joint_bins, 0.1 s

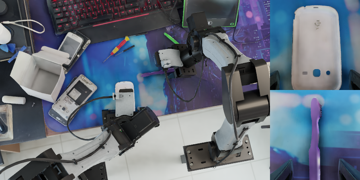R joints 2 105 58 -44 -35 -91, 290 -124 21, -4 57 -82, 100 5 -1, 54. L joints -64 80 30 -20 -28 -53, 182 37 18, 55 -6 -83, -11 -99 0, 86. Camera 0 36 1121, 21 -4 -98, -18 -98 0

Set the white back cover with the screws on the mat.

128 128 128 128 128 128 144 127 128 128 128 127 127 254
